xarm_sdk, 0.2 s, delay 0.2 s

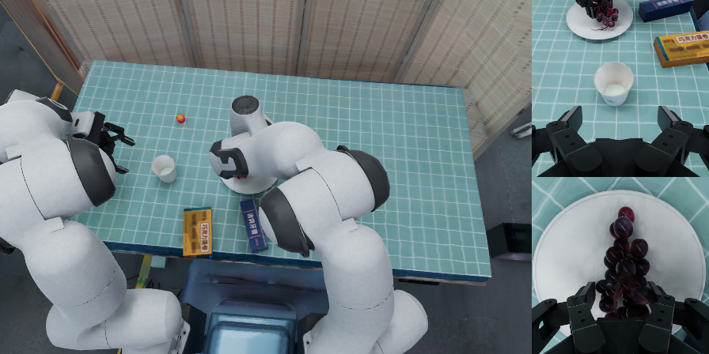R 513 40 37, -1 0 -100, -76 -65 1, 57. L 453 389 145, -1 -64 -77, -100 0 1, 85. Camera -28 -44 1160, 40 2 -91, 7 -100 1
right.set_servo_cartesian([513.0, 40.0, 37.0, 179.7, 0.4, -49.7])
right.set_gripper_position(572)
left.set_servo_cartesian([452.6, 388.8, 145.4, 179.5, -39.7, -89.6])
left.set_gripper_position(847)

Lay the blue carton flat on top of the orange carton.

right.set_servo_cartesian([515.6, 41.4, 31.7, 179.7, 0.4, -49.7])
right.set_gripper_position(846)
left.set_servo_cartesian([452.8, 388.8, 145.3, 179.6, -39.6, -89.7])
